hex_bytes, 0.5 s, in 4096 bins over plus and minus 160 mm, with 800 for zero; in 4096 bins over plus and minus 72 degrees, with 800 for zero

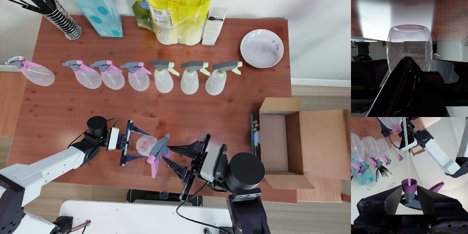R -43 442 -12, -92 19 35, -40 -39 -83, 29. L -148 652 14, 96 23 -13, 14 -1 99, 76. Camera 713, -6 98 19, 100 6 0

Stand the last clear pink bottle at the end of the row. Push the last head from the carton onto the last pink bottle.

7498B698C7027CF609FFF7FF7FF8008017FE803993
